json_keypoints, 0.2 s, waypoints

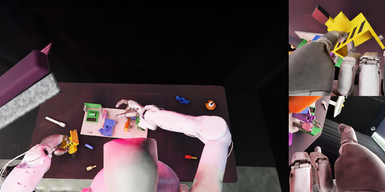R 452 100 140, -19 89 -42, -89 2 45, 67, tips -60 -50 201, -58 -130 203, -28 -74 101, -8 -76 93, 11 -84 84. L 289 372 87, -5 -32 -95, 92 36 -17, 4, tips -42 89 189, -42 101 189, -28 79 96, -7 80 91, 12 87 82. Camera 74 -35 1201, 41 -1 -91, -3 -100 0
{"right": {"points": [475.2, -6.6, 190.3, 491.0, 99.2, 120.7, 413.6, 101.0, 160.2], "thumb": [-60.3, -50.4, 201.3], "index": [-57.6, -130.3, 202.9], "middle": [-28.2, -74.5, 100.9], "ring": [-8.4, -76.0, 92.7], "little": [11.2, -84.0, 83.8]}, "left": {"points": [295.3, 410.1, 200.1, 299.9, 376.1, 84.5, 277.7, 367.3, 88.7], "thumb": [-41.7, 89.0, 188.8], "index": [-42.1, 100.6, 188.6], "middle": [-27.7, 78.8, 96.3], "ring": [-6.9, 80.3, 90.8], "little": [12.4, 86.7, 82.1]}}

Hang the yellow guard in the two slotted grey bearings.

{"right": {"points": [475.0, -6.4, 190.2, 492.0, 99.4, 120.0, 412.3, 101.3, 160.6], "thumb": [-60.0, -51.1, 201.3], "index": [-57.3, -129.7, 202.9], "ring": [-8.4, -75.9, 92.8]}, "left": {"points": [320.9, 399.2, 207.3, 328.2, 336.2, 104.9, 310.5, 328.6, 110.3], "thumb": [-41.9, 88.5, 189.1], "index": [-42.1, 100.7, 188.7]}}
